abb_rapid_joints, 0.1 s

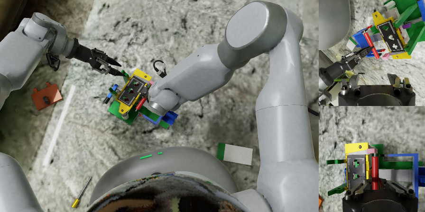R joints 34 80 -117 98 -148 27 5, 422 -14 183, 29 19 -94, -66 -67 -34, 16. L joints -19 -65 95 -43 97 -13 -75, 506 57 304, -32 -74 -59, 80 12 -59, 66. Camera 115 -5 1261, 24 -5 -97, -20 -98 0
T_ROB_R: MoveAbsJ [33.7,80.1,-116.6,98.0,-148.4,26.7,5.3], vmax, fine, tool0;
T_ROB_R: g_MoveTo 15.5;
T_ROB_L: MoveAbsJ [-19.0,-65.0,95.2,-42.8,97.3,-13.0,-74.6], vmax, fine, tool0;
T_ROB_L: g_MoveTo 66.1;

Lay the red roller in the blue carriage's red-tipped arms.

T_ROB_R: MoveAbsJ [33.5,80.4,-116.8,97.5,-148.6,26.4,5.5], vmax, fine, tool0;
T_ROB_R: g_MoveTo 0.0;
T_ROB_L: g_MoveTo 65.7;
